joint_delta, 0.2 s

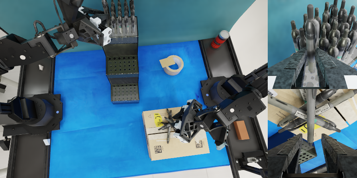R joints 29 -15 27 -16 59 -107, -121 -147 187, 3 37 -93, -79 58 20, 26. L joints 15 -16 12 51 39 -55, 214 69 408, 69 -64 -34, -69 -73 -1, 9. Camera -146 18 779, 29 -3 -96, -11 -99 0

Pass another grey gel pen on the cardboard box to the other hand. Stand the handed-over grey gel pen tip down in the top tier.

R497498504502499501501 L500500500500500500491
